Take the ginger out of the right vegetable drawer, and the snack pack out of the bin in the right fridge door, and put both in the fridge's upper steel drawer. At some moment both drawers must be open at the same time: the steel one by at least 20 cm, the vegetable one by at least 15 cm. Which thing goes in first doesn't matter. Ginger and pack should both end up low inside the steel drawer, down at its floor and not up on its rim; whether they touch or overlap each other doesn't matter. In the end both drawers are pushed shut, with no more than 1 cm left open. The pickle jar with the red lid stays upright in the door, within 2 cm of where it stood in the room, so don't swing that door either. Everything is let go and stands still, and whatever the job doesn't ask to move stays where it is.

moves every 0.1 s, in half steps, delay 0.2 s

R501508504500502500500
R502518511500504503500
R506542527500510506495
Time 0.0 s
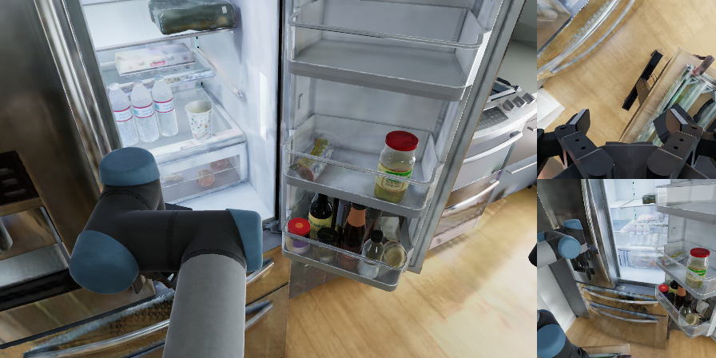C539 R451654351499600497597501475085

R508568541500516511495
R513602561498524515490
R515630578498530521490
R521654593496536525487
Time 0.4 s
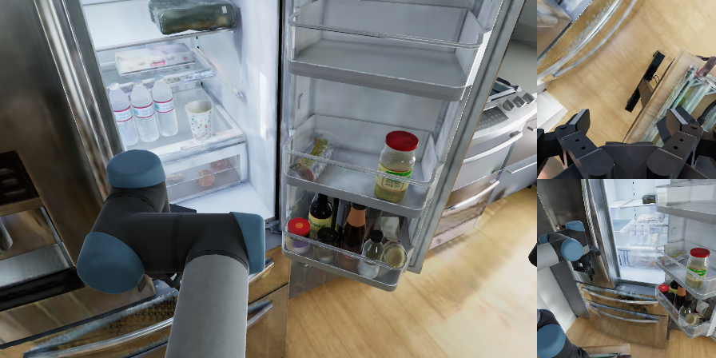C539 R452657354496600498596503472084

R522670603498540527489
R523678607497544530486
R524684608497544530489
R524684608497544530486
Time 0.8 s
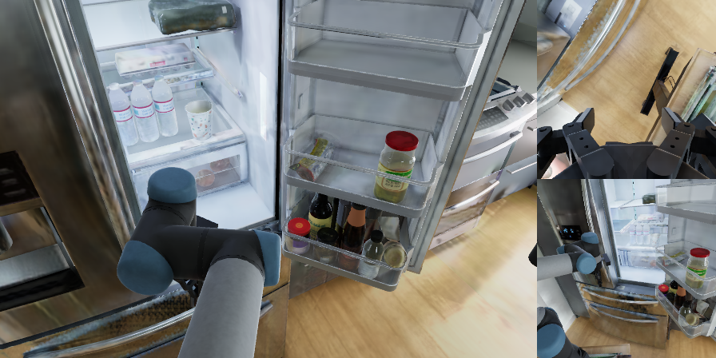C539 R454674365487599499590512459073

R524686608497544530489
R524686608496544531486
R524686608496546531489
R524684606496544531486
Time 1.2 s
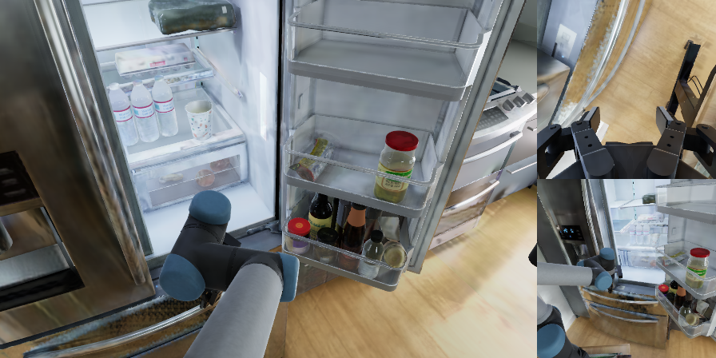C539 R456695379475597502579522443062

R523680604497544530489
R521664593498540527489
R518646581498534524492
R515614563498526518493
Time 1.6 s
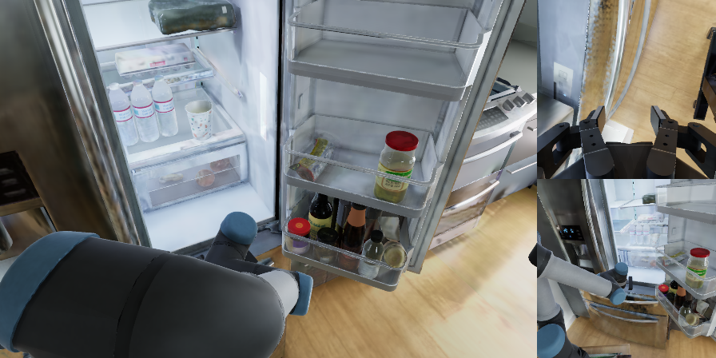C539 R459716393463593507564531430050

R511586547499520514500
R507556529498514510500
R504534516500508506500
R504518507
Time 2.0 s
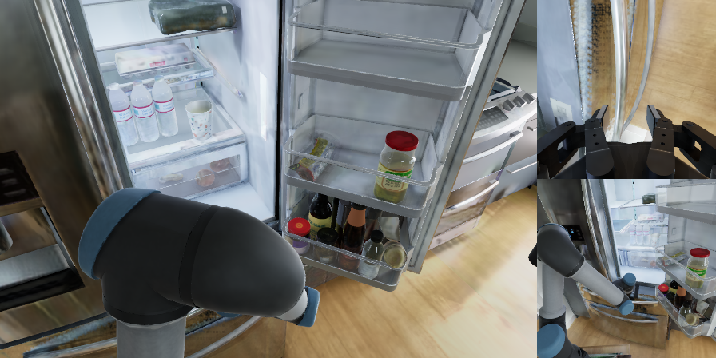C539 R461731402457590511553535423043

R503510503
R501506501
R501504499
hold
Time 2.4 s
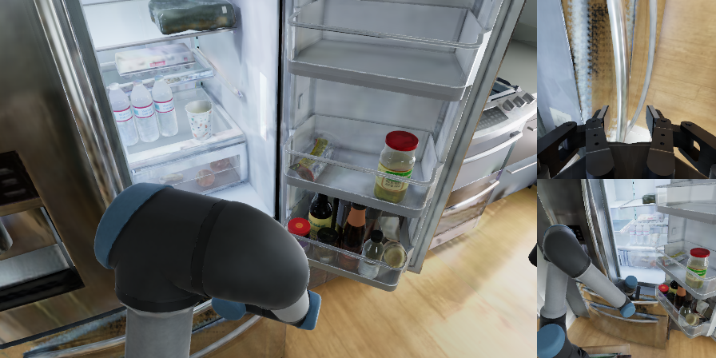C539 R461734403456589513550536422042

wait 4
R494508500
R490516501
R476538506
R463560510
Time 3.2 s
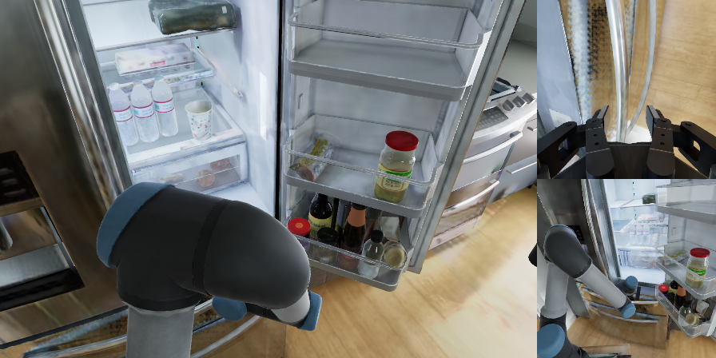C539 R462734403456589513550536421042

R447584516500502500500
R435604522
R438604522
R441598519
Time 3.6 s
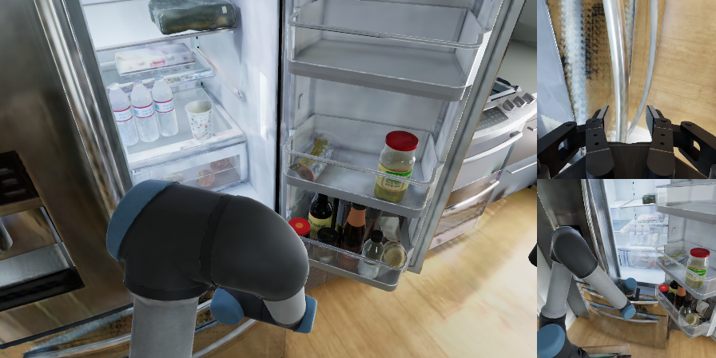C539 R458741404456589512550536421042

R454580515
R463562513
R476540509500500500493
R484524506500500500493
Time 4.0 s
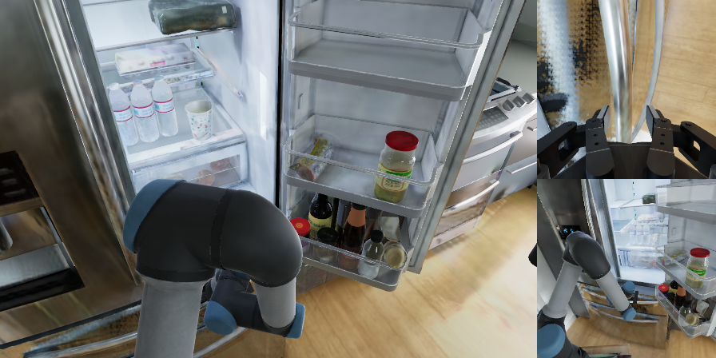C539 R451753406456589513549536420042

R490512504500500500487
R493506504500500500487
R494502503500500500488
R496502504501498499491
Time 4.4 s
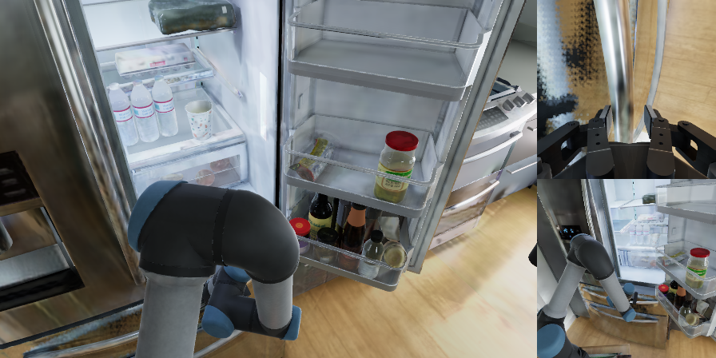C539 R449756407455589513548536420036

R497500503501498499490
R500500500500498500493
R500500500500500500487
R501500499500500500489
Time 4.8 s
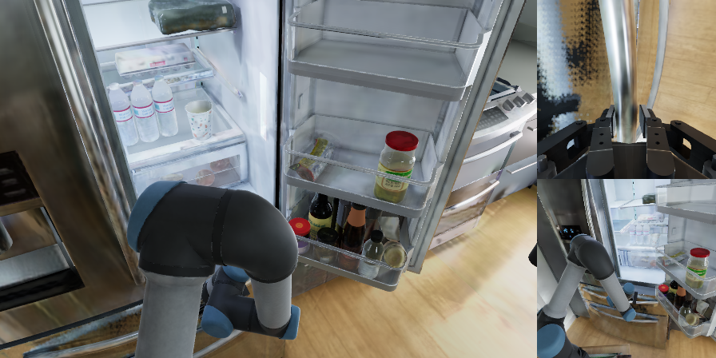C539 R449757407456589513549536420026

R500502497500500500477
R501502499500500500477
R501502499500500500477
hold
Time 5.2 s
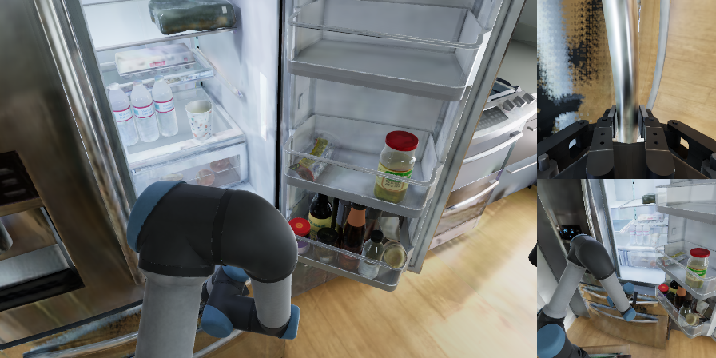C539 R449757407456589513549536421023

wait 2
R503502492
R506502489
R511502476
R517502465
R526500446
R534500431
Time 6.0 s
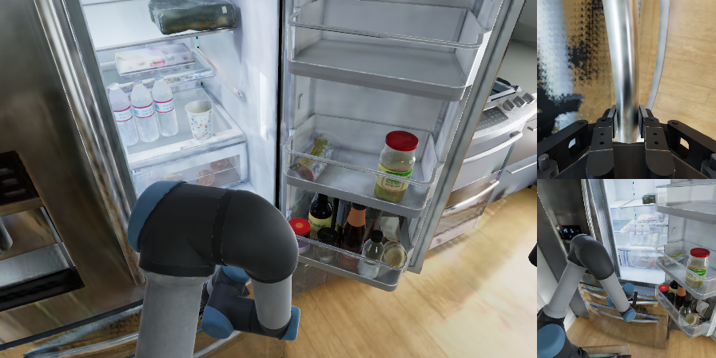C539 R449757407456589513549537421023

R543500411
R552500397
R558500383
R561500375
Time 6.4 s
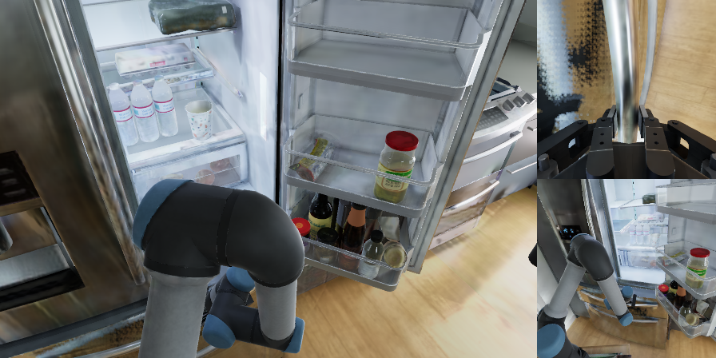C539 R453757400456589513549537421023

R564500369
R566500368
R567500367
R567500367
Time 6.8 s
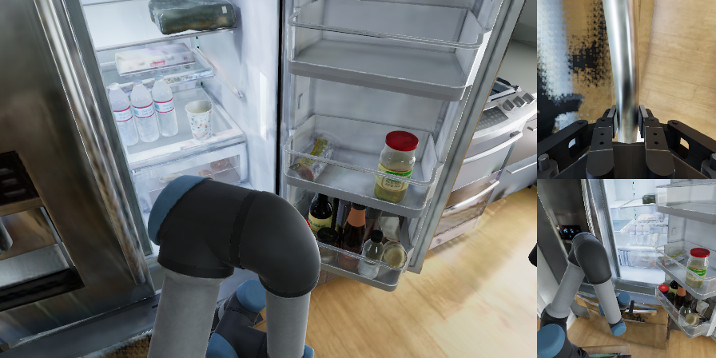C539 R460757386455588513549537421023

R566500368
R564500369
R560500379
R555498389
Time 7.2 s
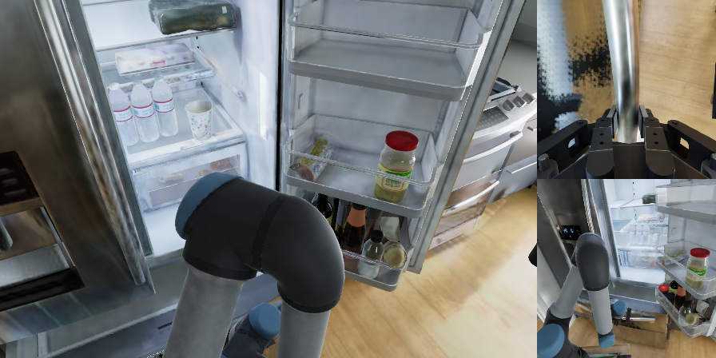C539 R467757370455588513549537421023

R546498408
R538498424
R529498443
R521498458
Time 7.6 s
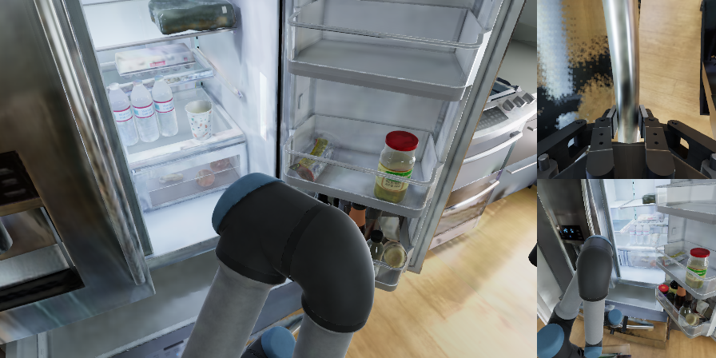C539 R474757357455589513549536421023

R514498474500502500514
R509498483500502500508
R505498490500502500518
R503498494500502500518
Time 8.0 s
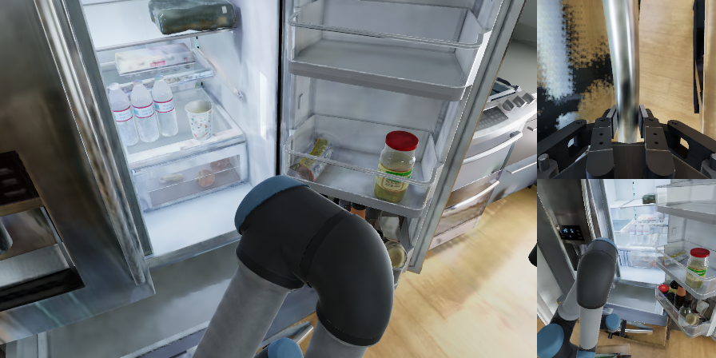C539 R477757351456589513549536421023

R501498499500500500517
R501498499500500500507
hold
hold
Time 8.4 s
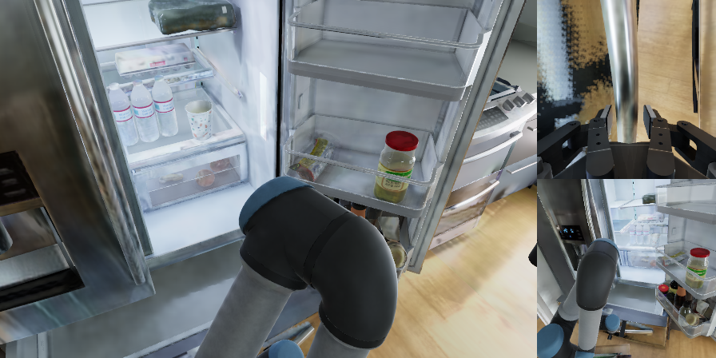C539 R477757350456589513549536421038

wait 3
R503490500
R506482497
R516454496
R523430495
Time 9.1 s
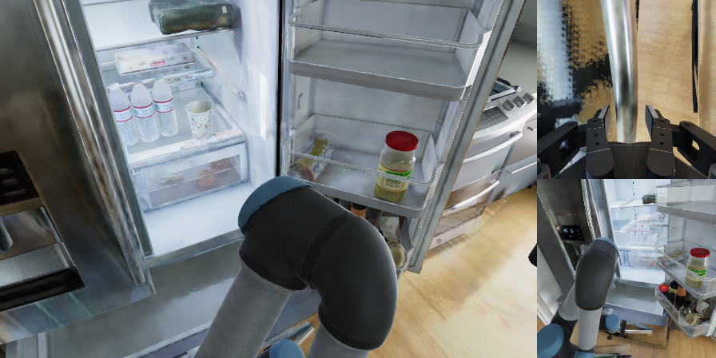C539 R478756350456589513549536421040

R524392502
R522364509
R509340527503502500500
R497326547
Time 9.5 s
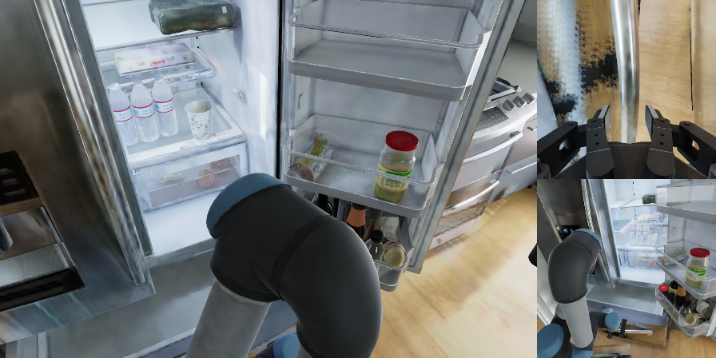C539 R480749350455589513549536421040

R476332580513506499500
R456340606520510501500
R438360634530514503500
R426378653537516501500
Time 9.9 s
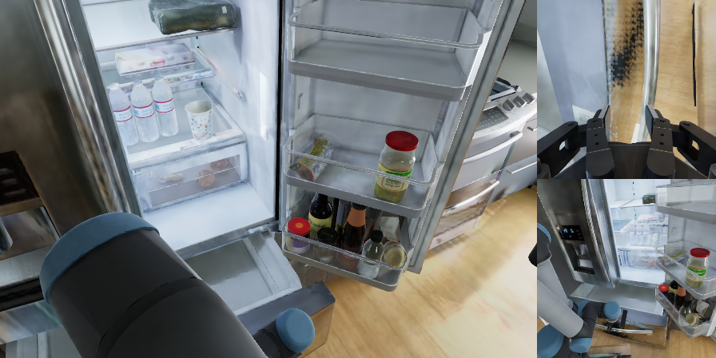C539 R480730355456588515548537421040

R419392665541518503500
R414402672544518503500
R411408675545518505500
R410412676545518505500
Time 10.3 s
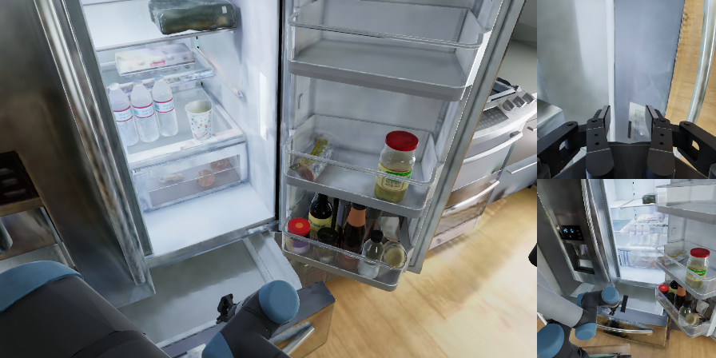C539 R473715372457585529543548423040

R408416678546518506500
R408418678546518506500
R406424678549518509500
R404430679549516512500
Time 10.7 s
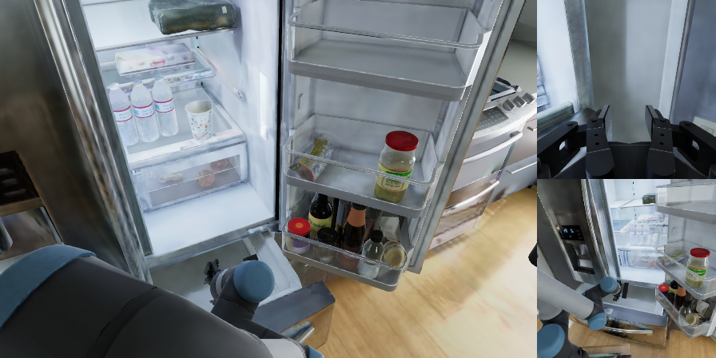C539 R463704393459578548536562430040

R401438679550514513500
R401444679550512516500
R398454679552510518505
R397462677552508520505
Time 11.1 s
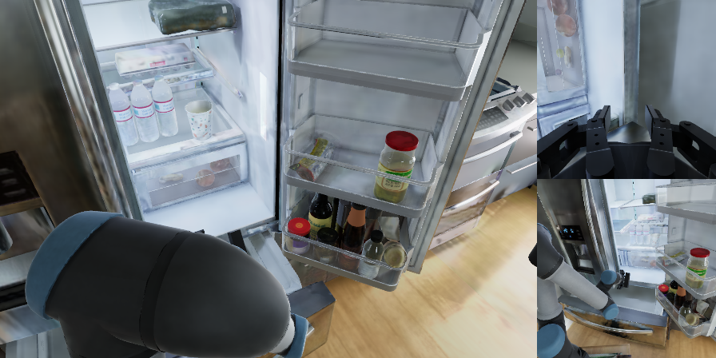C539 R452696414461565565529576442040

R396474676554506523507
R396482673554504526507
R397490669556502528507
R400494663554500529505
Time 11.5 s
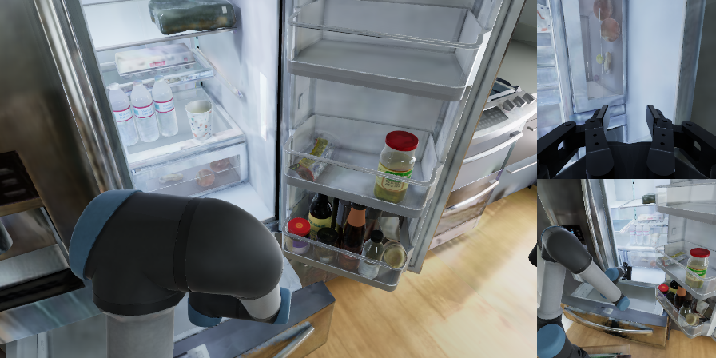C539 R441690436460546579521589459044

R410498644549500526505
R419500627543500523505
R436502595532500517500
R449502572525498512500
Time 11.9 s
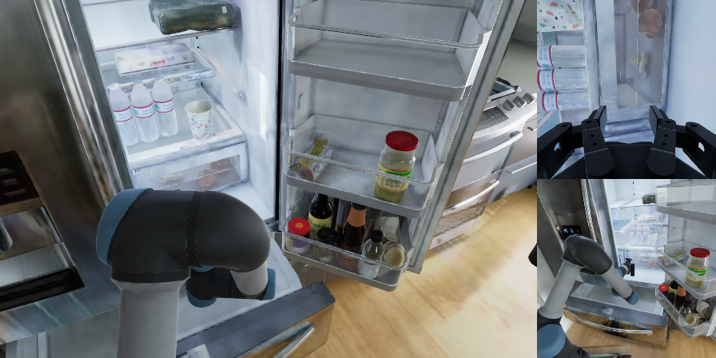C539 R430689456457523587510597479049

R466504545515498508500
R478504526510498505500
R485504514
R488504505
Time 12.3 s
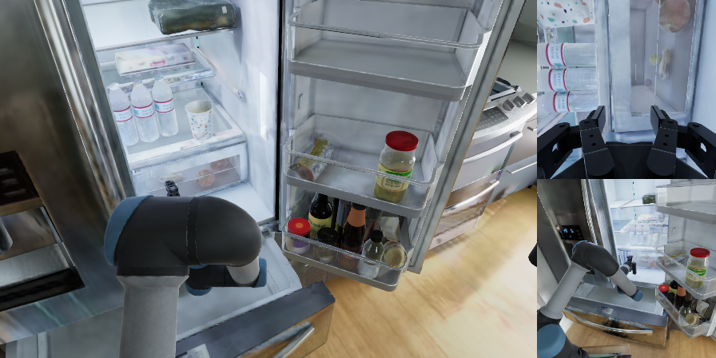C539 R424688466456511589505599491052

R491506503
R493506501
R494506500
R496504498
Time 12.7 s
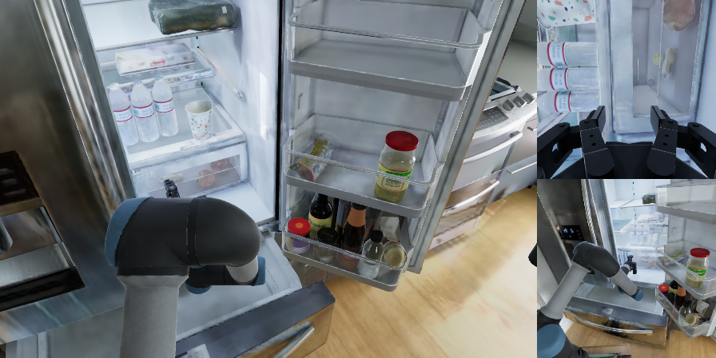C539 R423689467455509589504600492052

hold
hold
hold
hold
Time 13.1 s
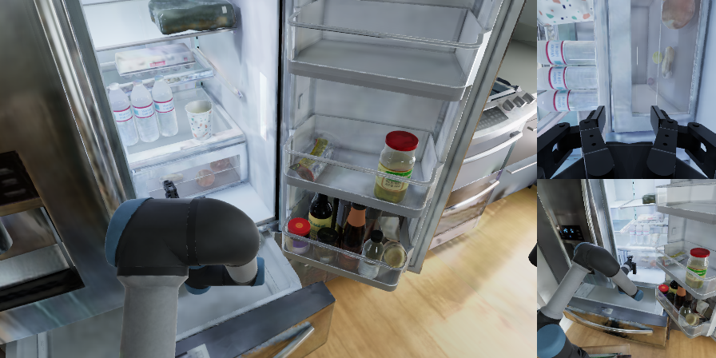C539 R423689467455509589504600492052

hold
R497498508
R492498518
R478498544
R466498567
R453498590
R445498608
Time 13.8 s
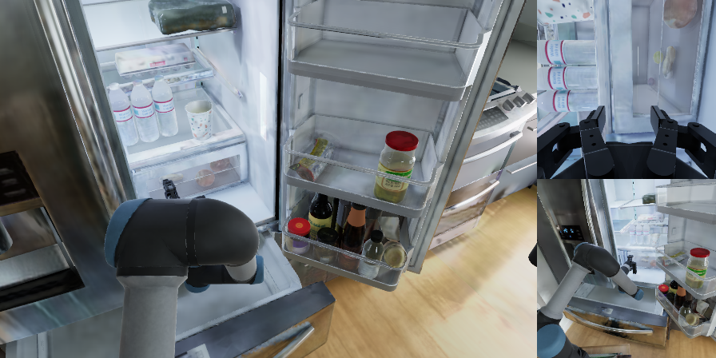C539 R422689469455508589504600493052

R447500604
R451500594
R460500575
R469502558
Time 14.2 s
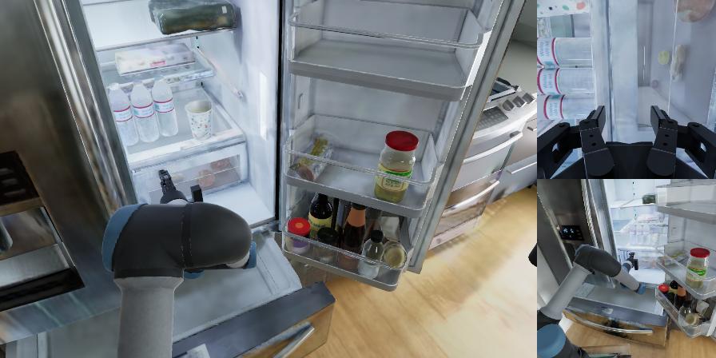C539 R416689480455508589504600493052

R479502539499500501492
R488502525499500501492
R494502514499500501488
R497502508500500500488
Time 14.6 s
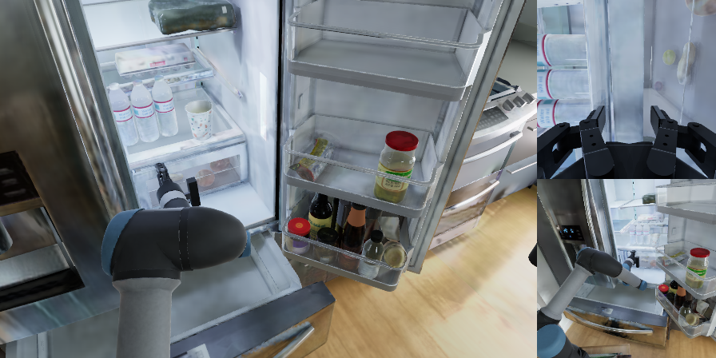C539 R412689488455508589504600493052

R498502504500500500489
R498502504500500500493
R499502501500500500492
R500500500500500500494
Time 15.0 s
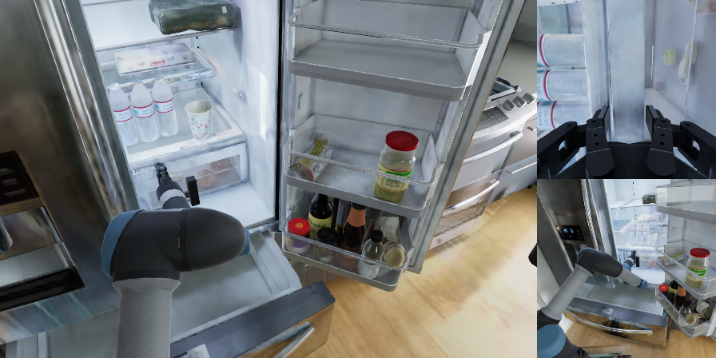C539 R411689489455508589504600492040

R500500500500500500491
R500500500500500500492
R500500500500500500465
R503500494500500500465
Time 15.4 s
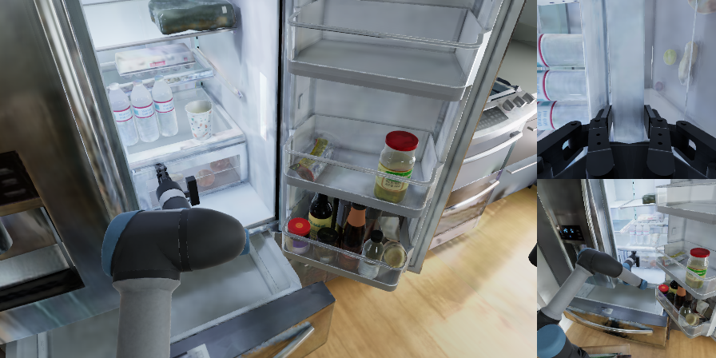C539 R411689489455508589504600492035

R502500496499500499465
R502500496
R502500496
R502500496
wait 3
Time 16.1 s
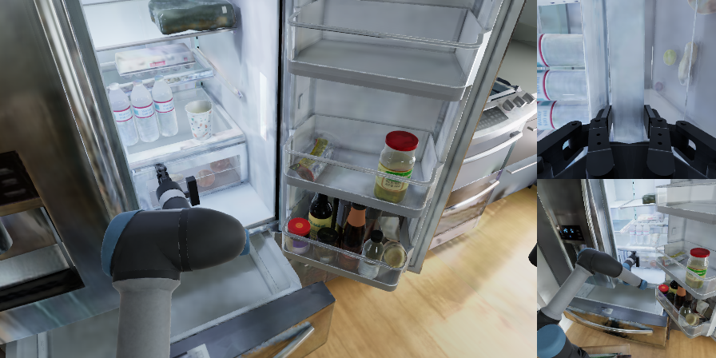C539 R411689489455509589504600492035

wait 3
R503500494
R505500490
R511500479
R515500469
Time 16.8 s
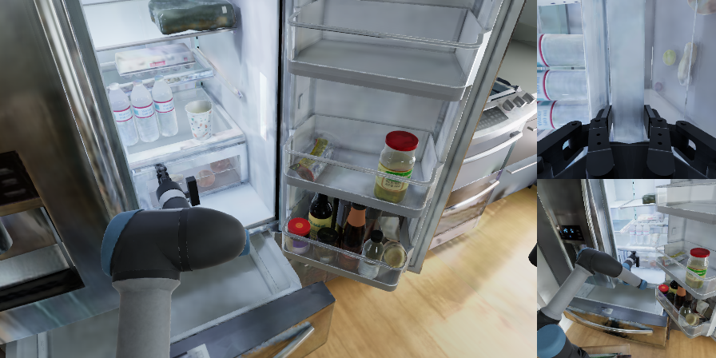C539 R411689489455509589504600492035

R523500454
R529500440
R540500422
R546500408
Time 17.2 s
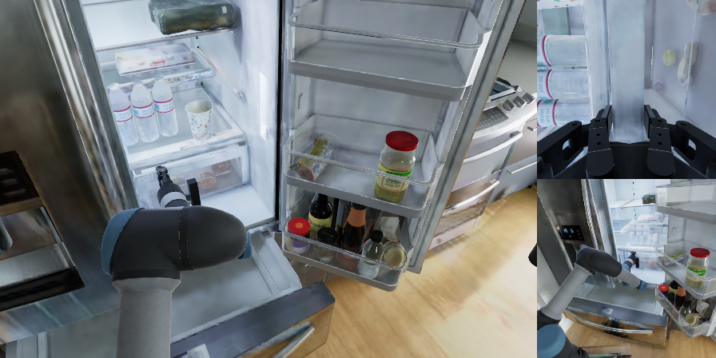C539 R413689485455509589504600492035

R551500396
R555500389
R558500383
R558500381
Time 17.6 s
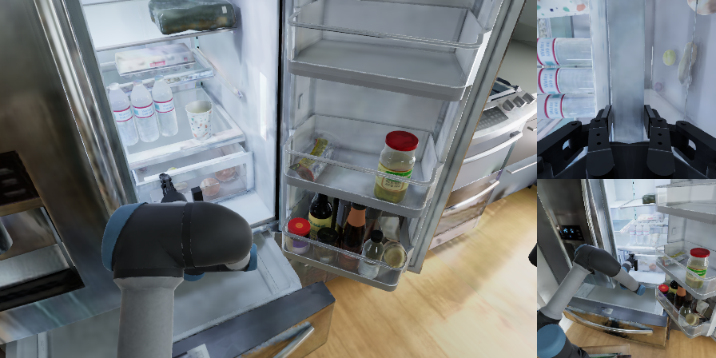C539 R418689475455509589504600492035

R558498381
R560498379
R558498381
R558498383
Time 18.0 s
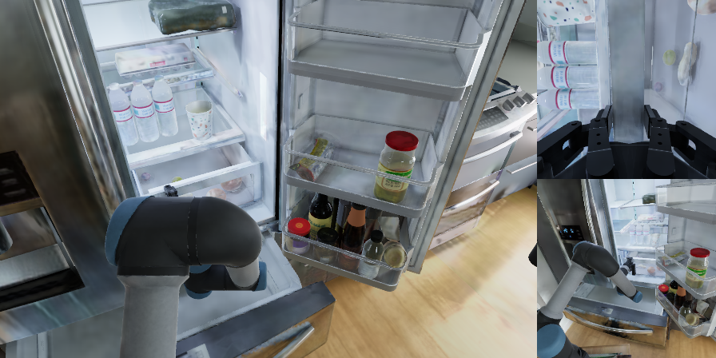C539 R425689461455509589504600492035

R552498392
R549498400
R541498415
R535498429
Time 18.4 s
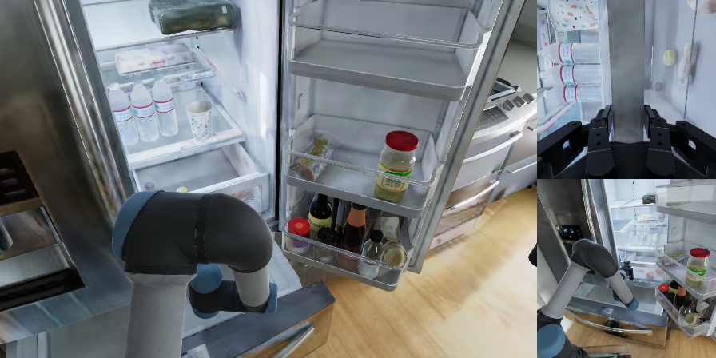C539 R432689448455509589504600492035

R526498446
R520498460
R512498472501500501514
R506498483501500501507
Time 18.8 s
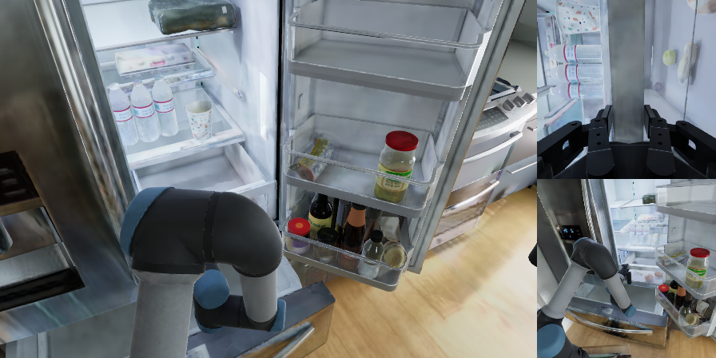C539 R436689439455509589504600492035

R505498490501500501515
R503498494501500501515
R502498496500500500515
R501498499500500500505
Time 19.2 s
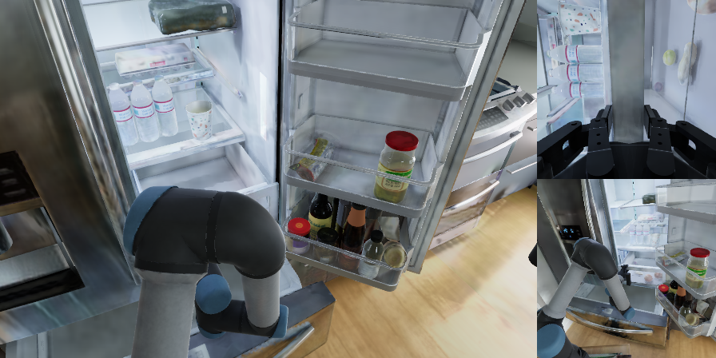C539 R438689436455509589504600492040

hold
hold
R501496501
R501496501
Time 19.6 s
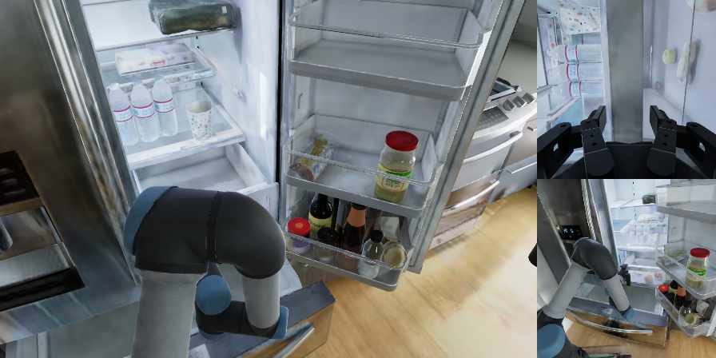C539 R438689436455509589504600492050

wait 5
R505500490
R509500483
R520496463499500499500
R528490444496500498500
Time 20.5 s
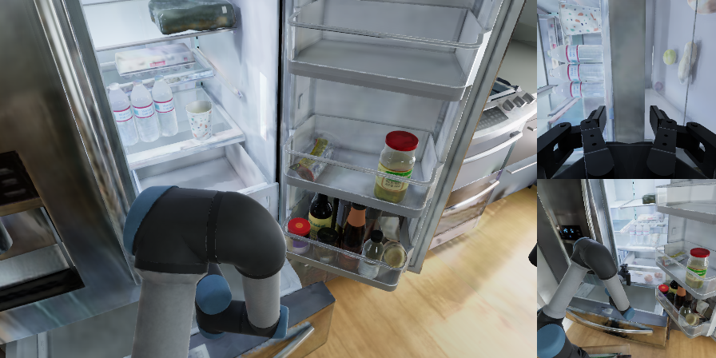C539 R438689436455509589504600492050

R527474450483500491500
R524458458471500486500
R519446474460500480500
R516438485450500475500
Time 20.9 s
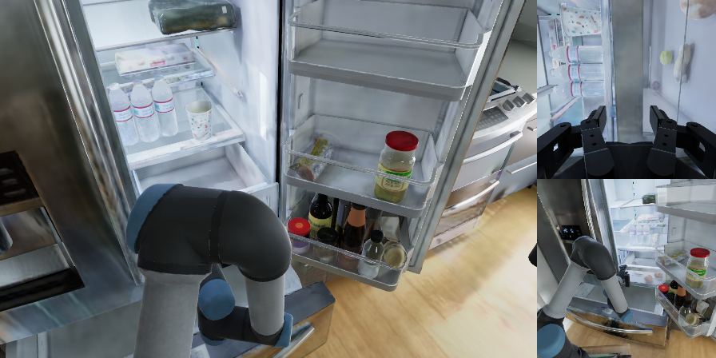C539 R441687431456512589505599489050

R512436495446500474500
R508436503444500472500
R502440514442500472500
R498444527439502472500
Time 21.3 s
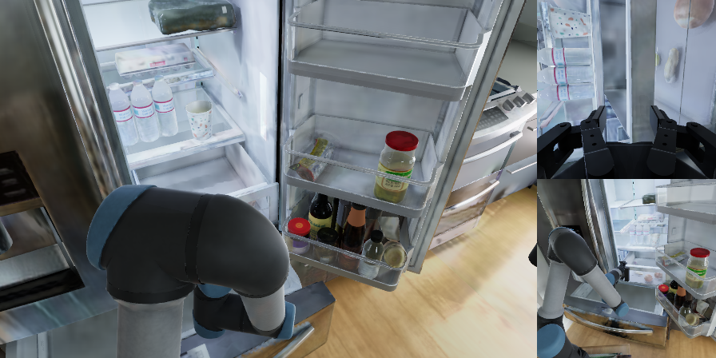C539 R443680430458532585514595471050

R490452551436504472500
R485458569433506472500
R477466593427510472500
R470472612426512470500
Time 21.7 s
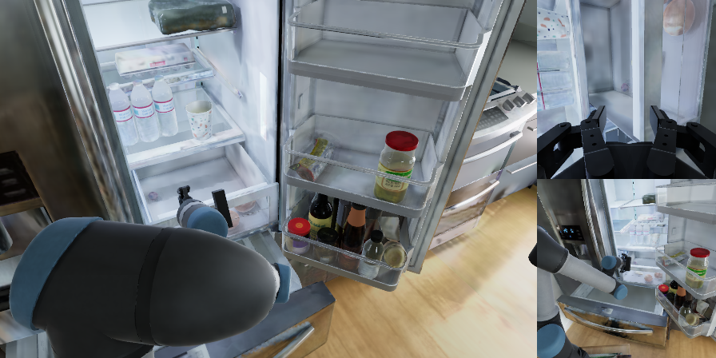C539 R444674434464557574524582448050

R467478626423514470504
R464484634422516469500
R464504637420516470506
R462522636420516470506
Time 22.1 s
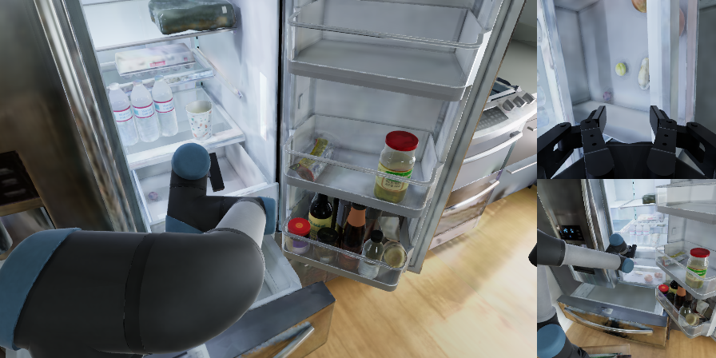C539 R441671447475581554529559425050

R467562618426516473500
R469596599432514473500
R478636567444510478500
R484664542457508483500
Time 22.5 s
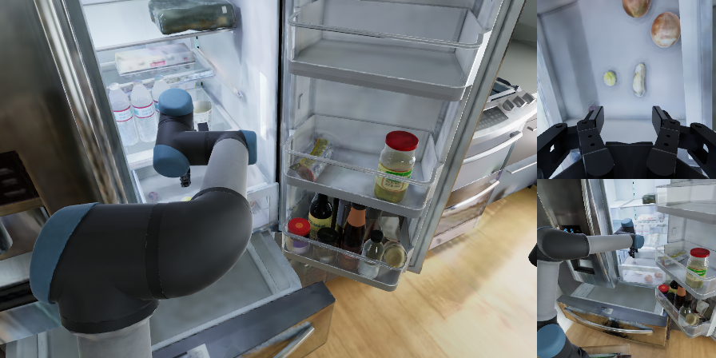C539 R438672463489596526528528408055

R488666522467504487500
R491660511475504491500
R493628504483502494500
R493600501487502495500
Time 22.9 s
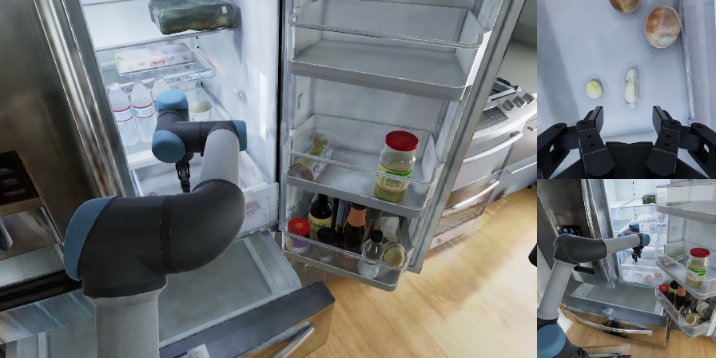C539 R436691470498600505526506404056

R494568500492500497500
R494542500
R494526500
R494516500
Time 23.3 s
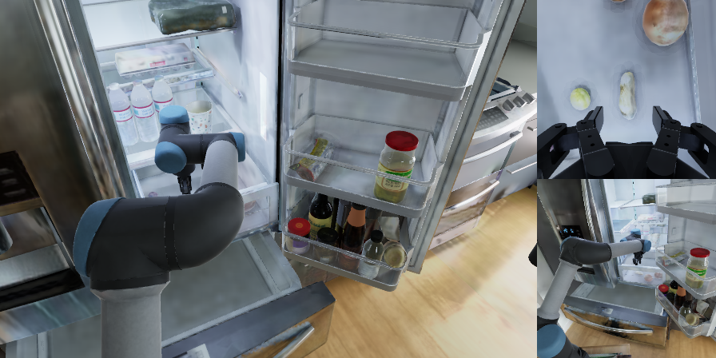C539 R436701470500600501526501403056

R493512501
R493510501
R494508500
R496506501
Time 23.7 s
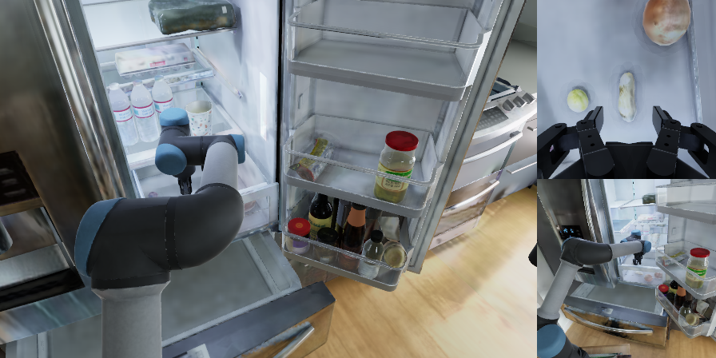C539 R436703470500600500526500403056

R497504500
hold
hold
hold
